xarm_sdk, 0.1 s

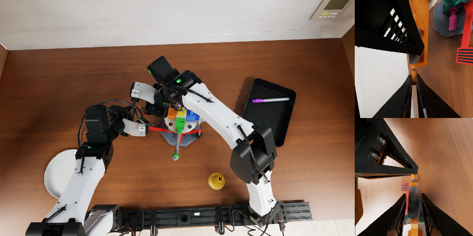R 358 116 169, 5 55 -83, 98 -18 -6, 30. L 363 174 166, 77 -38 -51, -52 11 -85, 10. Camera 30 31 903, 37 -2 -93, -5 -100 0
right.set_servo_cartesian([358.1, 116.0, 169.1, -175.7, -33.6, 77.1])
right.set_gripper_position(272)
left.set_servo_cartesian([362.6, 173.6, 165.7, -121.2, -6.6, -112.7])
left.set_gripper_position(90)

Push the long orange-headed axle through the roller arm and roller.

right.set_gripper_position(271)
left.set_servo_cartesian([361.0, 166.7, 166.5, -121.1, -6.6, -112.5])
left.set_gripper_position(0)
